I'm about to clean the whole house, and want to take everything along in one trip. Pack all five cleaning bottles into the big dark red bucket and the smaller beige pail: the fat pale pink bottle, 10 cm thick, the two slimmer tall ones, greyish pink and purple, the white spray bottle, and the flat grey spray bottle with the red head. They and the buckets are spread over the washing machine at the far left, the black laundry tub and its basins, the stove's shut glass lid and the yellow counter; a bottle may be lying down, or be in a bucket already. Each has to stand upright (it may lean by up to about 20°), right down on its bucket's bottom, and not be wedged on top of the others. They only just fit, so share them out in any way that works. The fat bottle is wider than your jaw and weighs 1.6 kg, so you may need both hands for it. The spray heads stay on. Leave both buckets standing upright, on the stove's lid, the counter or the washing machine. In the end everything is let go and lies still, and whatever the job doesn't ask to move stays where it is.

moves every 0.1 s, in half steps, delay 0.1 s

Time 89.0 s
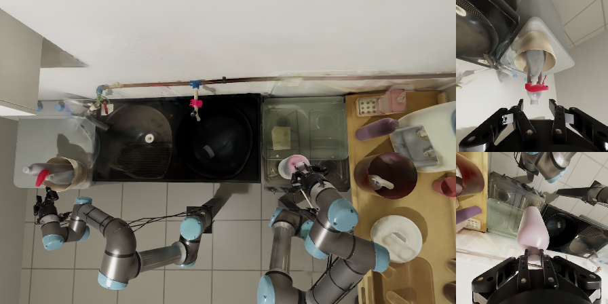C583 R548743256482588544407500463029 L230802225441541570425504434063

R500496502
hold
hold
R511500507500502500490
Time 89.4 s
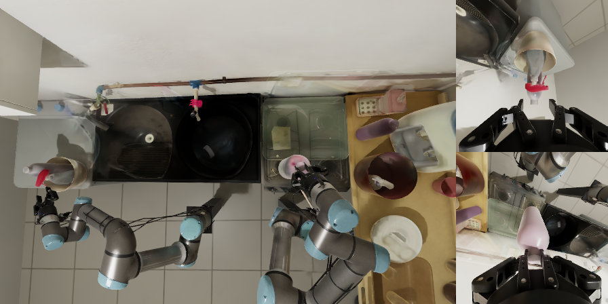C583 R548743256482588545407500463029 L230802225441541570425504434063

R540496527500512500490
R586492553500528500490
R646486581500546500490
R711482600500566500490
R778480606500582500490
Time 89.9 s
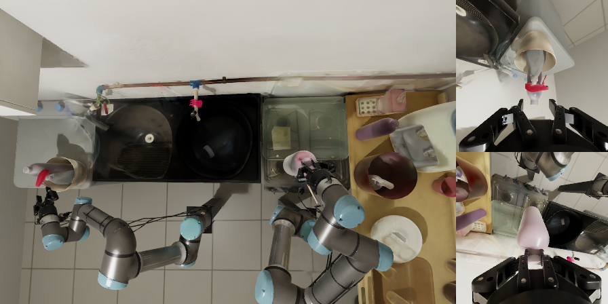C583 R557742262487588546404500473029 L230802225441541570425504434063

R734484581500568500490
R779486566500578500490
R707490539500558500490
R764490523500572500490
